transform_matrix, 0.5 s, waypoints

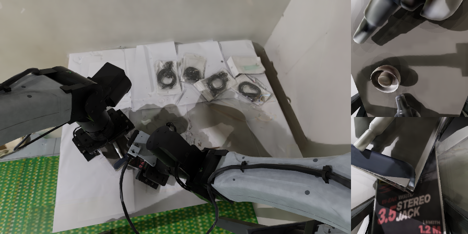R 236 35 14, 32 59 -74, 88 -48 -1, 79. L 286 126 39, 1 3 -100, 59 -81 -2, 85. Camera 113 -10 529, 43 -9 -90, -10 -99 5
right matrix: 0.362 0.877 0.315 0.236 0.650 -0.480 0.589 0.035 0.668 -0.008 -0.744 0.014; gripper: 0.079
left matrix: 0.807 0.591 0.006 0.286 0.591 -0.806 0.033 0.126 0.024 -0.023 -0.999 0.039; gripper: 0.085

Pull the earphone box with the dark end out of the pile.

right matrix: 0.357 0.877 0.321 0.240 0.641 -0.480 0.599 0.041 0.680 -0.008 -0.733 0.018; gripper: 0.068
left matrix: 0.811 0.585 0.018 0.289 0.585 -0.811 0.027 0.126 0.031 -0.011 -0.999 0.036; gripper: 0.074
